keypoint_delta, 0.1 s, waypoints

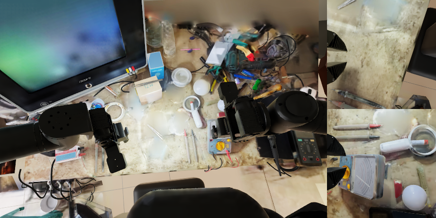R 206 636 125, 0 100 0, 99 0 11, 19. L -171 698 112, 1 100 0, -93 1 -36, 18. Camera 777, 0 94 33, 100 0 0

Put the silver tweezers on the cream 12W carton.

R499500500495499498504499500 L614508545505499484493500518
